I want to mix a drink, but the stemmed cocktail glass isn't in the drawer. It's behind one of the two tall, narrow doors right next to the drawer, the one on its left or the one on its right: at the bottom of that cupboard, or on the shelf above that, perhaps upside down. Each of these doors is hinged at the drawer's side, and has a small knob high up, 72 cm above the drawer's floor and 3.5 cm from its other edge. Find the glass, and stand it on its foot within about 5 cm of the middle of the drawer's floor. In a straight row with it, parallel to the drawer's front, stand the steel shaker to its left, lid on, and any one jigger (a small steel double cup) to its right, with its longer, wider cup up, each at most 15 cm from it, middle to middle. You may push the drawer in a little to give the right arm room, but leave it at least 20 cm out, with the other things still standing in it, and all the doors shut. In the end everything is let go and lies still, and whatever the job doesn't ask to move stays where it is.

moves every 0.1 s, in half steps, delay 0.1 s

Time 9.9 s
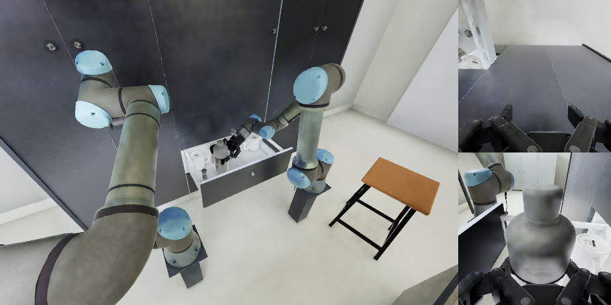C539 R485678447432550446438500578085 L390603411477587544412500452088

R501508498
R501506498
R501504498500500500514
hold
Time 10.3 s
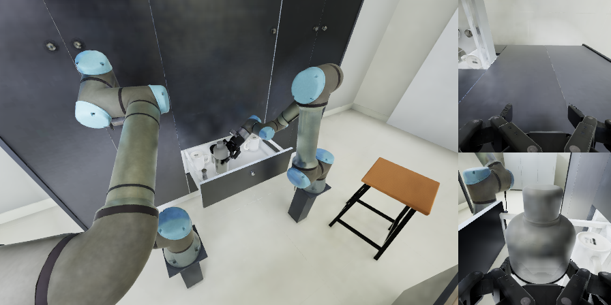C539 R485680447432550446438500578085 L390603411477587544412500452088

hold
hold
hold
hold
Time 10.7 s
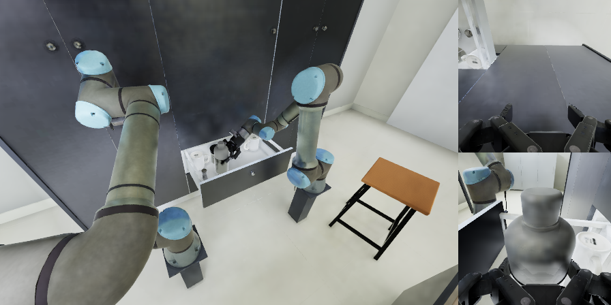C539 R485680447432550446438500578087 L390603411477587544412500452088

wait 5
R510494506
R516488513
R522482520
R522482520
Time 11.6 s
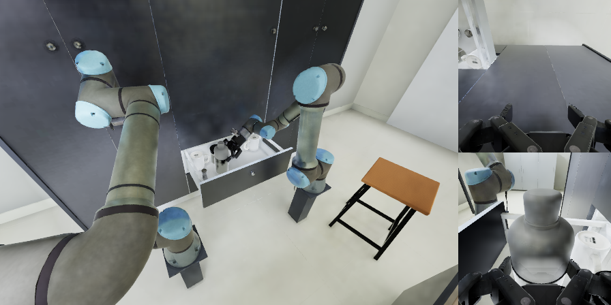C539 R487679448433550446438501578087 L390603411477587544412500452088

R522480520
R522480520
R520480519
R520482519
